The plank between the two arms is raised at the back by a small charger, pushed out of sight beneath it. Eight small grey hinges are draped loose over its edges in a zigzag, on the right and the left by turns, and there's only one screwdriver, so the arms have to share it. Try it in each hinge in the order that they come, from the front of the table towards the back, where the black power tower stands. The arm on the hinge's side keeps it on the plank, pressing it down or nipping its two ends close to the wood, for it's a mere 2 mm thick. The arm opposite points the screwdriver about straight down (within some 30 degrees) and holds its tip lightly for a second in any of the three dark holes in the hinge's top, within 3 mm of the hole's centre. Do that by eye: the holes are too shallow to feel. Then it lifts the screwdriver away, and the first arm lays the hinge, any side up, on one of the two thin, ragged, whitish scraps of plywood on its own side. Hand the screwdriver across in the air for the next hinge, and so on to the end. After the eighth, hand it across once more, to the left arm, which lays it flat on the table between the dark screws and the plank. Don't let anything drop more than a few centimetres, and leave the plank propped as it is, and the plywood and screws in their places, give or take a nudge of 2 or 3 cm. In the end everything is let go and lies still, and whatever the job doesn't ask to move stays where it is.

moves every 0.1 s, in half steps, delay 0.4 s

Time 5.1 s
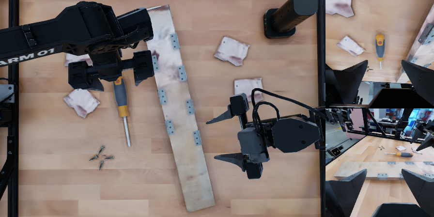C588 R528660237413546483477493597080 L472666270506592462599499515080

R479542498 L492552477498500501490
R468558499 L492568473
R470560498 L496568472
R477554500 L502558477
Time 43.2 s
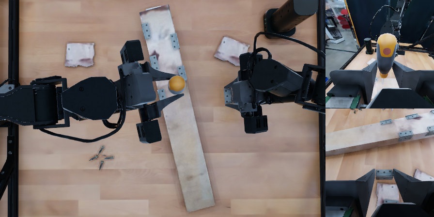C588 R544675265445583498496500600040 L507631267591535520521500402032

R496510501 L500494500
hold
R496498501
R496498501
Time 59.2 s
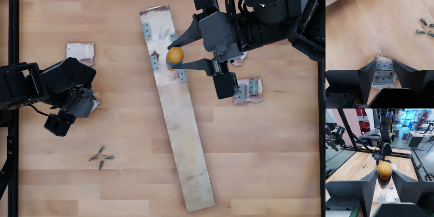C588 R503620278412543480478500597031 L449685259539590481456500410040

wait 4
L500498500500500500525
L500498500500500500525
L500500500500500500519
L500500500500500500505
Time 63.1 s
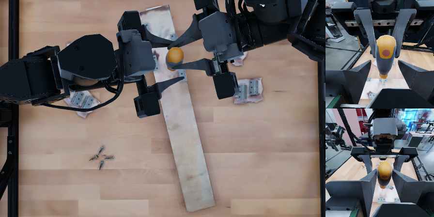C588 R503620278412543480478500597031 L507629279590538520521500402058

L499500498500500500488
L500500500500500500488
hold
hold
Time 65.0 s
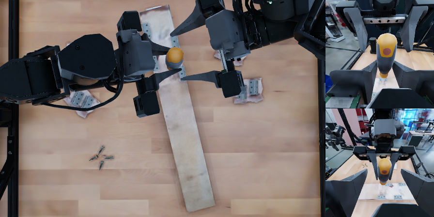C588 R507621279412543480478501598077 L506630279590539520521500402032

R487626498506500498500
R487626498506500498500 L499502498501500496490
R487626498508500498500 L498504499502500493490
R489606497 L496514499502500487490
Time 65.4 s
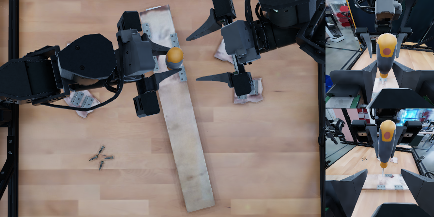C588 R514638280413544480477498597077 L506630279590539520521500402032

R491586498 L495520497503500482490
R494554500 L493524496504500478490
R496534501 L493526496506500476490
R496512501 L493526496506500476490
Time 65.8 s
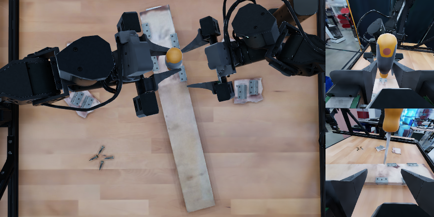C588 R512663279413546482477494597077 L506630279591536520521500402032

R498504499 L495522495504500476490
L495518497504500484490
L496512499502500491490
L498506499
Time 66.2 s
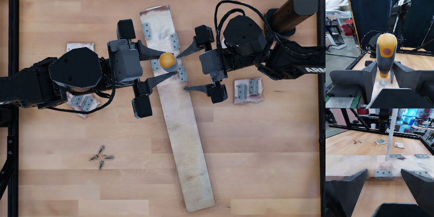C588 R511673279413547482477494597077 L505635279596521521521500402032

hold
hold
hold
hold
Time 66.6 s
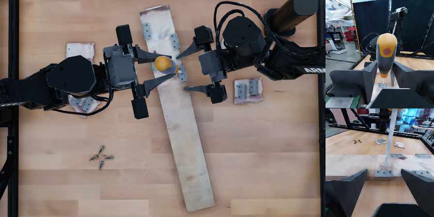C588 R511673279413547482477494597077 L504637278597510521521500402032

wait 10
R501502502502502499460
R500504500502500499460
R500504500500500500461
R500502500500500500481
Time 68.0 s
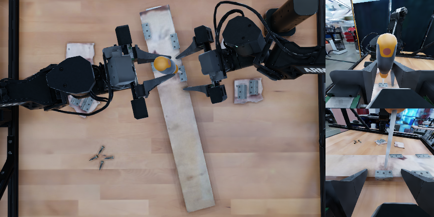C588 R511673279413547482477494597077 L504638278597510521521500402032

R501502502500500500487
R502502499500500500487
R500502500500500500487
hold
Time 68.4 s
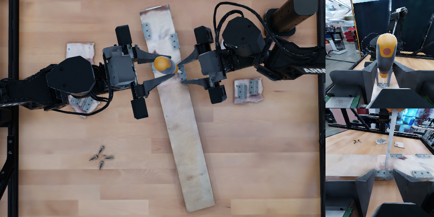C588 R511674279413547483477493597040 L504638278597510521521500402032

hold
L502506499
L504512499
L504516499
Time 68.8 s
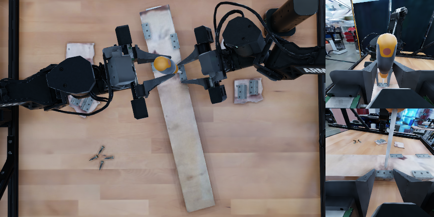C588 R511674279413546483477493597040 L504638278597510521521500402032

L502516499
L502512501
L502510499
L499504498
L499502498
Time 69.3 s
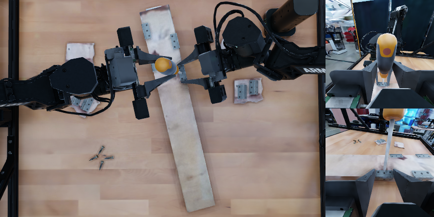C588 R511674279413546482477493597040 L504640278597510521521500402032

hold
hold
hold
L500496500
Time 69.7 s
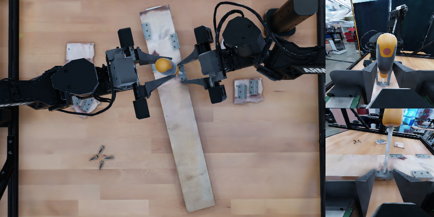C588 R511674279413546482477493597040 L505641278597509521521500402032

L500488500
L500492500
L498498501
L498502501
L498506501
L500506500
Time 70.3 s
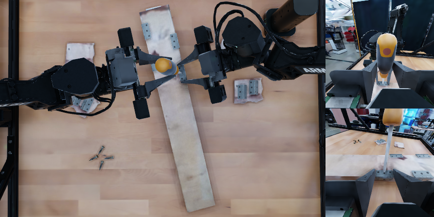C588 R511674279413546482477493597040 L504641278597511521521500402032

L500508500
L500508500
L500506500
L500506500
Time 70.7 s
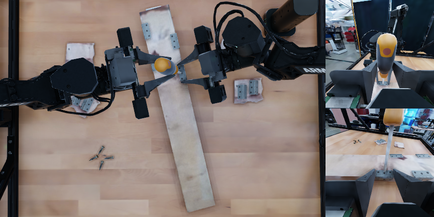C588 R511674279413546482477493597040 L504641278597510521521500402032

L500504500
L500504500
L500506500
L500504500
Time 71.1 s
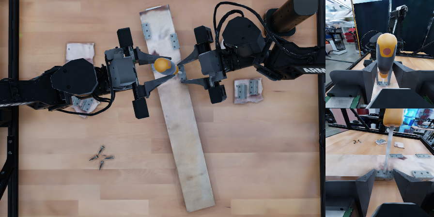C588 R511674279413546482477493597040 L504641278597509521521500402032

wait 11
L498488499
L496478499
L495456505501500502490
L496440507499500504490
R507486502 L498440523498500513490
R513478502 L500454535496500522490
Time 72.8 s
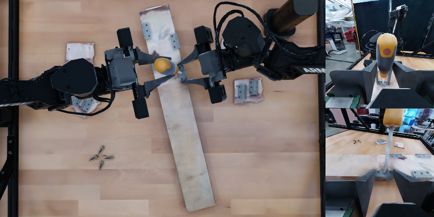C588 R511674279413546482477493597040 L504642278597510521521500402032

R537476514501506483490 L499466540494500524490
R560482522502512464490 L498468538496500522490
R578502532502516448490 L501474525498500515490
R583516537502518441490 L501478516498500509490
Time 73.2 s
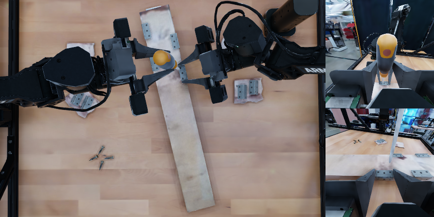C588 R512673279413547483477494597040 L503634281596520521522500402032

R586518540503520439490 L502486506
R586518540503520437490 L501486504
R586522540503520439490 L501488502
R588526539501520439490 L501488502
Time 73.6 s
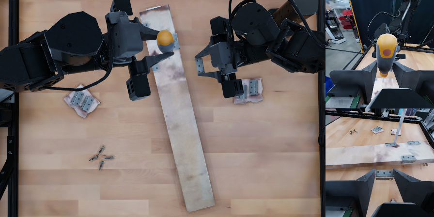C588 R524671284428569490484498599040 L503631288591535520522500402032

R565540529501512460490 L502488499
R538552518500506479490 L502488501
R515544508 L500492500
R504530505 L500494500
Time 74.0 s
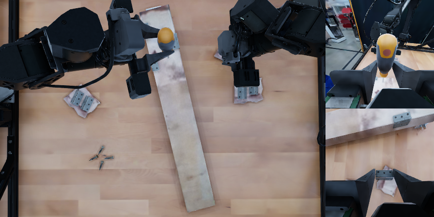C588 R542675292463593499497500600040 L503630288591537520522499402032

R500512500
hold
hold
hold
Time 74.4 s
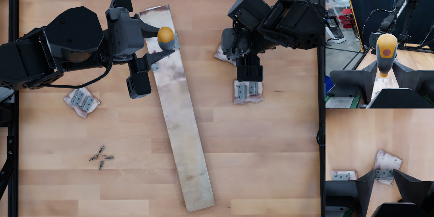C588 R549684295478597501501500600040 L503629288591535520522500402032

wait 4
R500500500500500500525
R500500500500500500525
R500500500500500500519
hold
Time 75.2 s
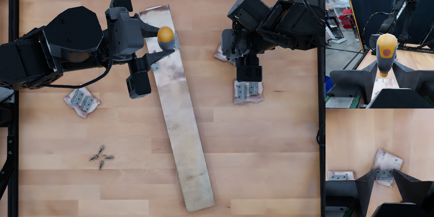C588 R549685295477597501501499600040 L503629288591535520522500402032

hold
hold
hold
R500486500
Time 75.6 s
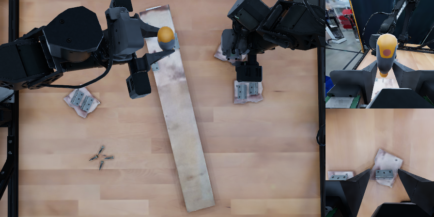C588 R549685295477597501501499600063 L503629288591535520522500402032

R500472500
R487436499499498511500
R478412496499494517500
R457392494497490532500
R443386491496488543500
R435382489495486549500
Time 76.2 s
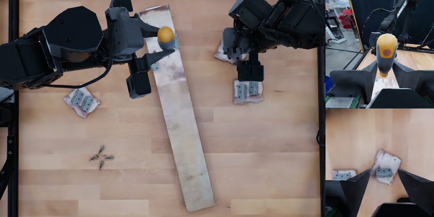C588 R549681295476597501501500600063 L503629288591535520522500402032

R435382491495486549500
R435380489495484549500
R437380491495486549500
R437384489495486549500
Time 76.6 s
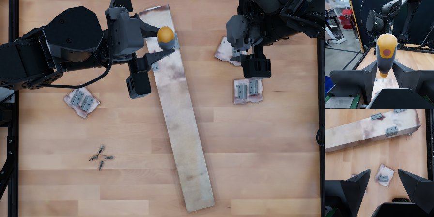C588 R540660294455589496495502600063 L503629288591535520522500402032

R437384489495486549500
R425410486496490537500
R414436483497492526500
R412470481499496511500
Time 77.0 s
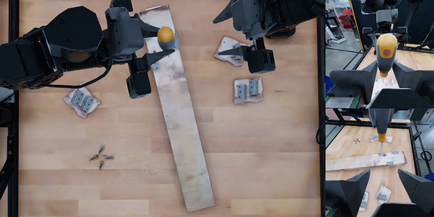C588 R527637292428568487484502599063 L503629288591535520522500402032

R418488484
R440498486
R458500491
R478500496
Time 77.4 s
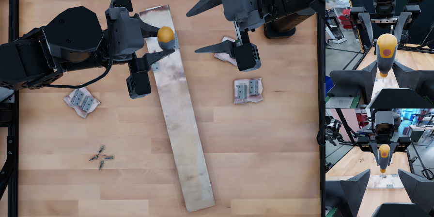C588 R511621289415549480477501597063 L503629288591535520522500402032

R492500500
hold
hold
hold
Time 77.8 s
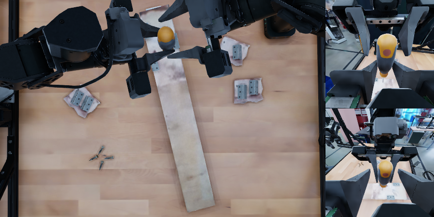C588 R500620286415549480477500597063 L503629288591535520522500402032

R501500504501500502460
R501498504501500502460
R501500502500500500467
R501498502500500500486
R500500500500500500488
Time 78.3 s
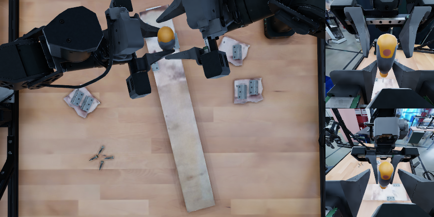C588 R499620286415549480477500597058 L503629288591535520522500402032

R500500500500500500488
R500498500500500500488
L500502500500500500540
L500500500500500500540
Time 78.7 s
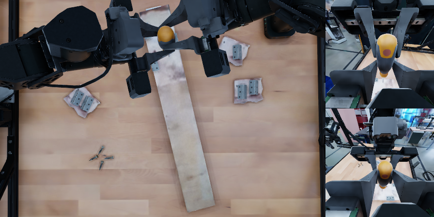C588 R500620287415549480478500597032 L503629289591535521522500402032

L500500500500500500539
L500500500500500500519
L500502500500500500507
hold
hold
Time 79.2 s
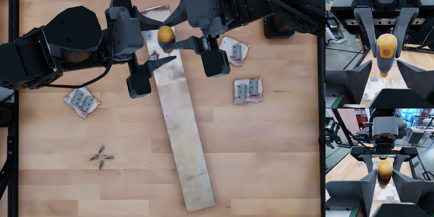C588 R500620287415549480478500597032 L503629288591535520522500402065

hold
L484500496
L469500492
L447526488501500504500
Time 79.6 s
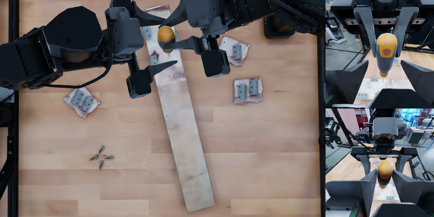C588 R500620287415549480478500597032 L503629288591535521522500402077

L431546484
L460592493503500510500
L496622501504500513500
L512634505504500515500
L512634507504498513500
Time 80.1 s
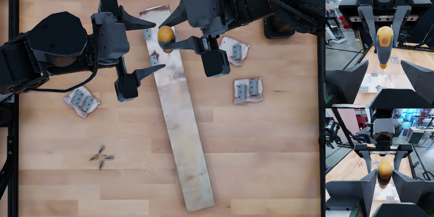C588 R500620287415549480478500597032 L495631287591536520522500402077

R502502501499500504490 L512618505503500512500
R502506501498500507490 L510600506503500510500
R507514502496500514490 L507564502
R511518503495500520490 L502538501
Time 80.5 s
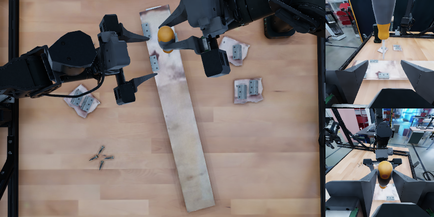C588 R500620287415549480478500597032 L493655286588543521521504402077

R512522505494498524490 L502514501
R512522507495500526490 L500506500
R514522504495500526490
R513522502496500524490
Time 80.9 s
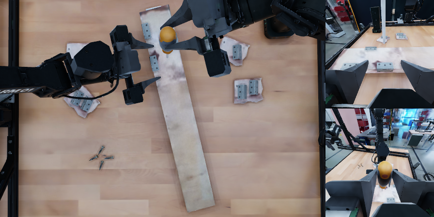C588 R500622287412543480478500597032 L495672287586547522521507402077

R509514502497498518490
R507508502497500511490
R502504501
hold
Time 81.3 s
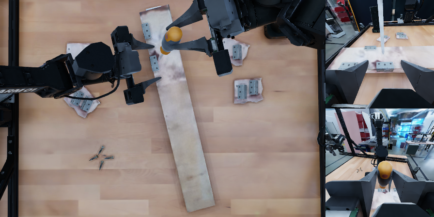C588 R503627289406526478478500597032 L495672287586546522521507402077

hold
hold
hold
L501504502500500500460
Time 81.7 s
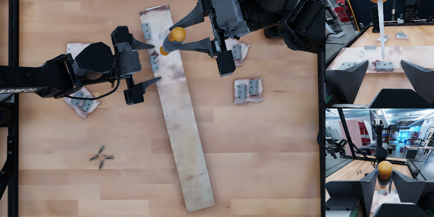C588 R504628289404518478478500597032 L495672287586546522521507402077

L501508502500500500460
L500504500500500500461
L497504497498500501479
L497504497498500501487
L499504498500500500487
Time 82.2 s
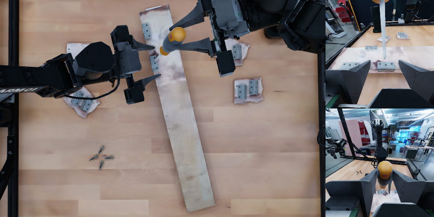C588 R504628289404519478478500597032 L495672288586546523522508403057

L499504498501500502487
L497504497
L498502499
hold
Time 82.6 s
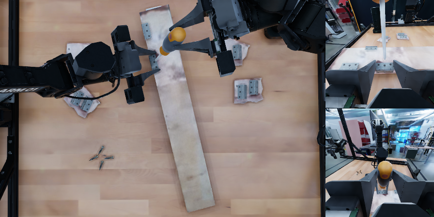C588 R504628289404518478478500597032 L495672288586545523522508403040

hold
hold
hold
R498508501
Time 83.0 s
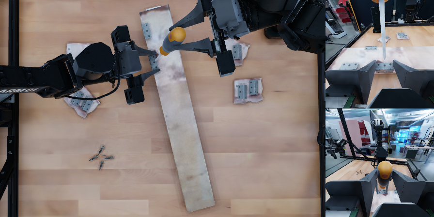C588 R504628289404518478478500597032 L495672288586546523522508403040

R494514500
R494520502
R494520502
R496516501
R500514500
R500508500
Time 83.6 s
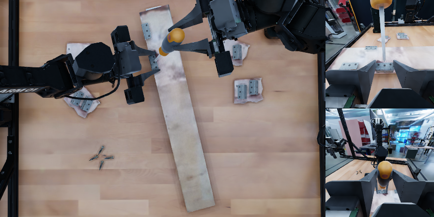C588 R503630289404519478478500597032 L495673288586546523522508403040

R500506500
hold
hold
hold
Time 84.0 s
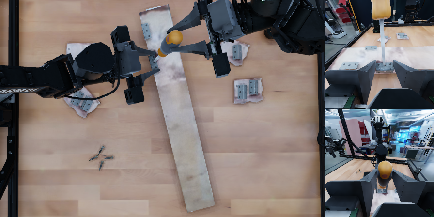C588 R503633289404518478478500597032 L495673288586545523522508403040

R500504500
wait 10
R502482501
R504468501
R498446513504500493490
R492430523506500486490
R486440537510500476490 L496486499
R482454545510500470490 L489474497
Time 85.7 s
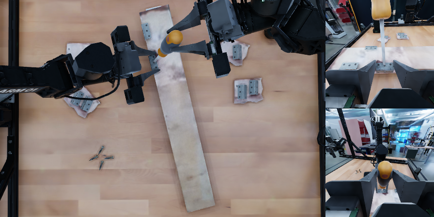C588 R503632289404519478478501597032 L495673288586546523522508403040

R484468538508500477490 L451476504497502511490
R490478524504500484490 L419480508494506523490
R495486512502500493490 L392496516491508536490
R499488502 L382510517489510543490
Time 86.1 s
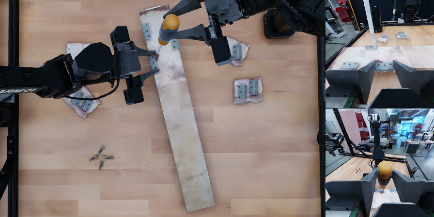C588 R501622294408533478477501597032 L494672287585547523522507403040

R500492500 L375516521489508543490
R501488502 L375516521489508543490
R501490502 L379516520491508542490
R501490502 L381518521491508542490
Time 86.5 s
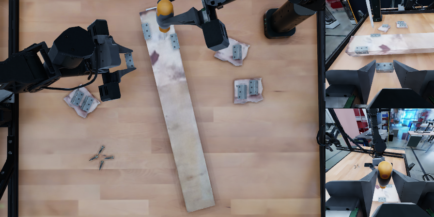C588 R499620298412544479477501597032 L476672289575565516516506402040

R500494500 L416534518496506528490
R500496500 L450548514498504513490
L479542508
L494526508
